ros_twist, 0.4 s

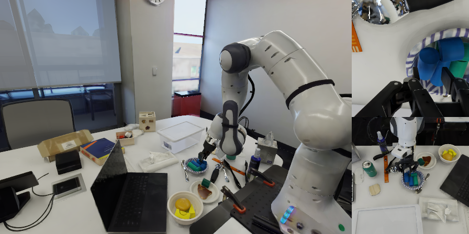R 509 -118 68, 33 -4 -94, -11 99 -8, 37. Camera -69 565 673, 73 -58 -36, -61 -79 3

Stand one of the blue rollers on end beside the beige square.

twist: {linear: {x: 0.004, y: -0.001, z: -0.018}, angular: {x: 0.00, y: 0.00, z: 0.00}}
gripper: {position: 0.038}
